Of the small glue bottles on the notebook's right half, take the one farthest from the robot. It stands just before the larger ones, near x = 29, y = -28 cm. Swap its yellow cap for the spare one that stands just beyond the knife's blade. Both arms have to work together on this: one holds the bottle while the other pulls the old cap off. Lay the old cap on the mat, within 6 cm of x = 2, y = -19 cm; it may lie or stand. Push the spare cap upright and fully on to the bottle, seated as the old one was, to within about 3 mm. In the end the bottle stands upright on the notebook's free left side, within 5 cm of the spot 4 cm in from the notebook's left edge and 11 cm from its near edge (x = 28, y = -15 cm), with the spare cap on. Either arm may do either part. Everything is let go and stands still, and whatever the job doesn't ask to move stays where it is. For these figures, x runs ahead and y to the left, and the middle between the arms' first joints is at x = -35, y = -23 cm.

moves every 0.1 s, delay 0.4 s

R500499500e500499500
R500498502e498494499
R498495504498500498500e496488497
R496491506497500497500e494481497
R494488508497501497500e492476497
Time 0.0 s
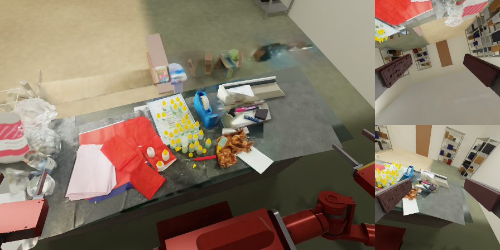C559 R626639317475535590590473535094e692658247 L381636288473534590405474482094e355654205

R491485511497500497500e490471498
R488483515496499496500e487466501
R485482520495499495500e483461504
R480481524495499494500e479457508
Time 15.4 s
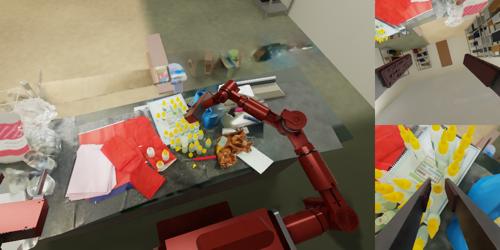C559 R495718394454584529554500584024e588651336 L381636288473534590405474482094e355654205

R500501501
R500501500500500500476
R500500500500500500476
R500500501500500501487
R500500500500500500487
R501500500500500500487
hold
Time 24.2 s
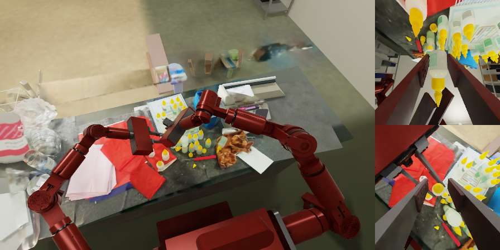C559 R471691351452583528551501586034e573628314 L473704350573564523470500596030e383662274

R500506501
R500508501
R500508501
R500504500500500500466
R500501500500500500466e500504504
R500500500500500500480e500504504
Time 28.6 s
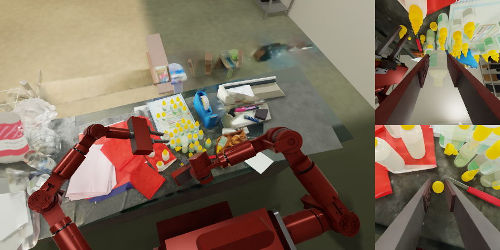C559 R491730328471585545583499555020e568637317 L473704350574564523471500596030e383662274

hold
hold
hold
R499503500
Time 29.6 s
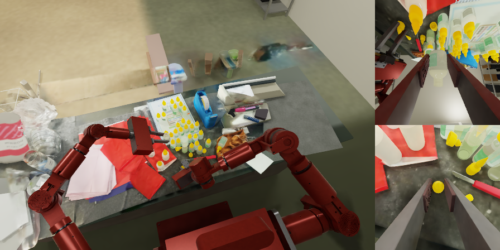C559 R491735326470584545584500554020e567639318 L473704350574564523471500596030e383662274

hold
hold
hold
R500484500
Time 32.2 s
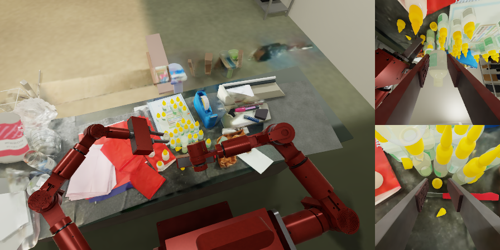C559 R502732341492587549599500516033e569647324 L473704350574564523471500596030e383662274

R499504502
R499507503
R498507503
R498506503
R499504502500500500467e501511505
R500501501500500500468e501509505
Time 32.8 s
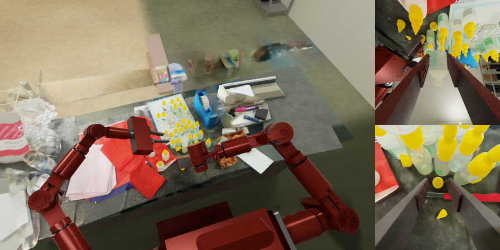C559 R502734341491587549598500518033e569648325 L473704350574564523471500596030e383662274

R500501500499500500480
R500500500500500500480
R500500500500500500480
R501491495
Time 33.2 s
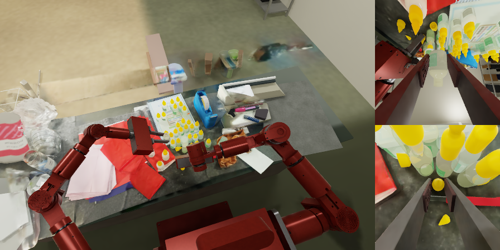C559 R501736342491587549598501518021e569651325 L473704350574564523471500596030e383662274

R502482490
R499472488500497500490
R495466488500494500490
R489462490500488500490e507487499
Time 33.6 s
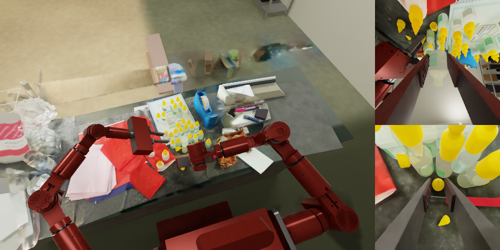C559 R501736342491587549598500518021e569651326 L473704350574564523471500596030e383662274

R483460492500483500490e509489501
R481460494500482501490
R481459494500482501490
R480463502500482500490
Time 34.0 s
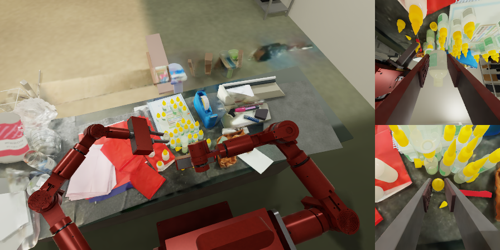C559 R500726338489587548598500522021e570645324 L473704350574564523471500596030e383662274

R478468509500482500490
R475472517500482501490
R473473523500482501490
R473473525500482501490
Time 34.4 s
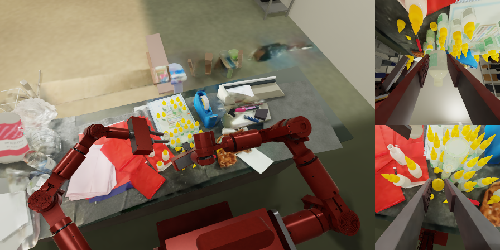C559 R492707334475587543586500551021e574640324 L473704350574564523471500596030e383662274

R473473524499482500490
R483484515499489500490
R492495505499496501490
R496498502500497500490
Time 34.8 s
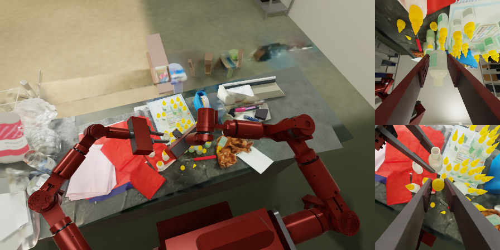C559 R483696341465587536571499570021e575639324 L473704350574564523471500596030e383662274

R497498503
R497498503500498500490
R497498502
R497498502500498500490
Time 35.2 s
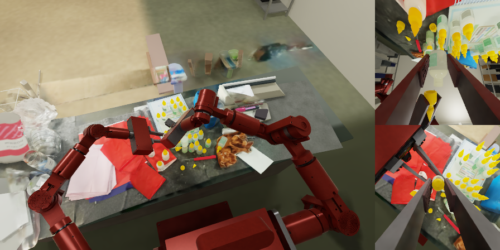C559 R475689348459587529557500582021e571640322 L473704350573564523470500595030e383662274

R497499501
R497499502500498500490
R498499502
R498499502500498500490
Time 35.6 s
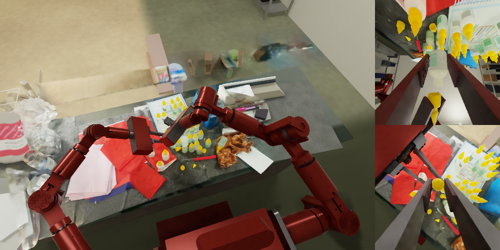C559 R474688350458587528555500583021e570641321 L473704350573564523470500595030e383662274

R498498501
R498500501
R499503500
R500504500
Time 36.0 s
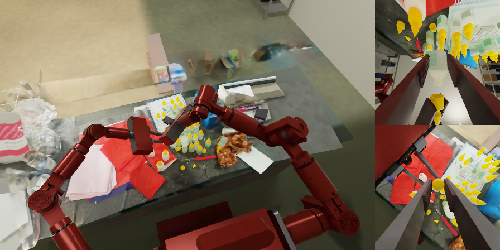C559 R474688350458587527553500585021e569641320 L473704350573564523470500595030e383662274

R500503500
R499502500
hold
hold
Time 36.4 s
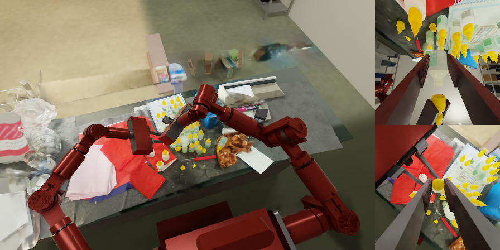C559 R473688351457587526552500585021e569641320 L473704350573564523470500595030e383662274

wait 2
R501501501
R501502501
R501503501
R501504501
R501503501
R500502501
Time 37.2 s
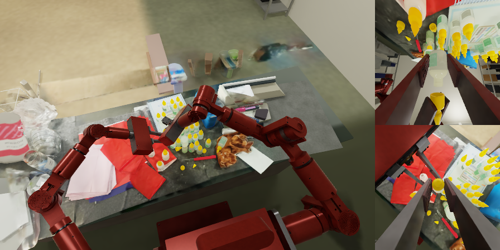C559 R472689350457587525552501586021e569642321 L473704350573564523470500595030e383662274

R500503501
R500503500
R500503500
R500504500
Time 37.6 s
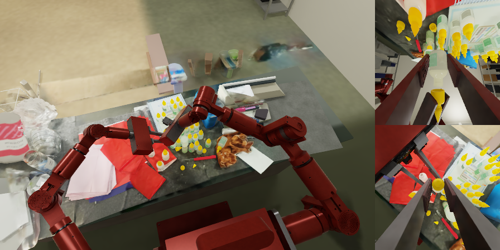C559 R473690350457587525552501586021e569642321 L473704350573564523470500595030e383662274

R500503500
R500503500
R500503500
R500504500
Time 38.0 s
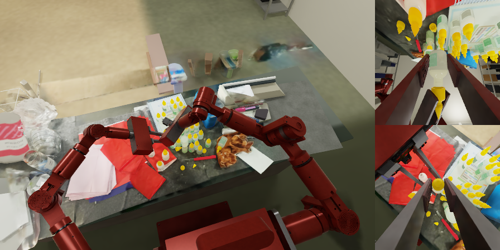C559 R472691351457586525552501586021e569643322 L473704350573564523470500595030e383662274

R500504500
R500503500
R500503501
R500503501
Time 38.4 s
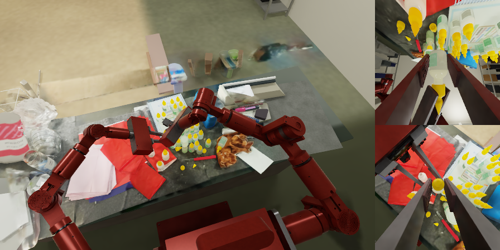C559 R472693351457586525552501586021e570644322 L473704350573564523470500596030e383662274

R500503500
R501503500e501506504
R501504500e501507504
R500504501
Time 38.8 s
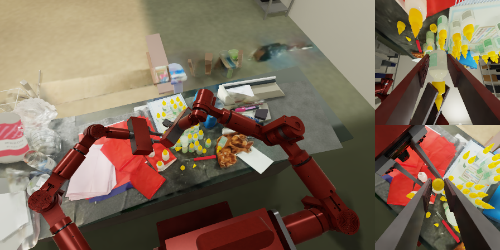C559 R472694350457587525552501586021e570644323 L473705350573564523470500596030e383662274

R500504501
R501504500
R501504500
R501504501
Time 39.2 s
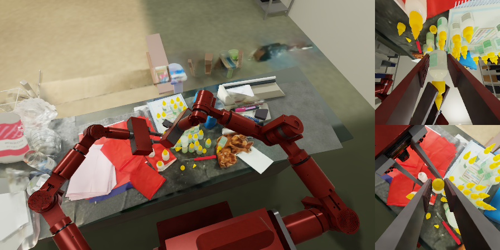C559 R472695350456586525551501586021e570646324 L472705350573564522470500595030e383662274

R501504501
R501504500
R500500500
R500500500
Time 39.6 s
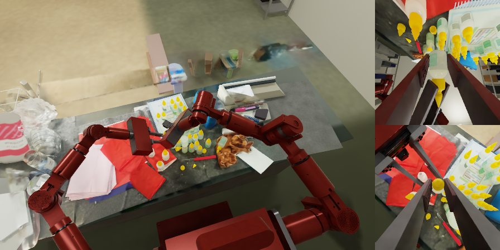C559 R472696350456586525552501586021e570647325 L472706350573565522471500596030e383662274

hold
hold
hold
R501499500
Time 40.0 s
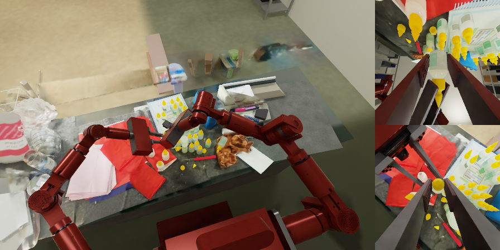C559 R472696350455586525552501586021e570647325 L472706350573565522470500596030e383662274

R501496501
R501495500
R500495500
R500497500500500500514
R500499500500500501513
R500500500500500500508
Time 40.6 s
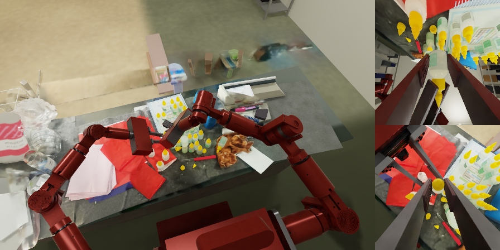C559 R472695350456586525552501586021e570647324 L472705350573564522470500595030e383662274

hold
hold
hold
R509484497
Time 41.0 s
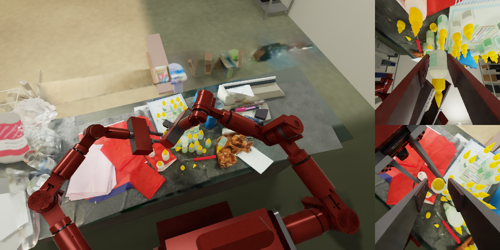C559 R472695350456586525552501586034e570646324 L473704350574564523470501595030e383662274

R518469493
R528460496
R536459499
R534464502
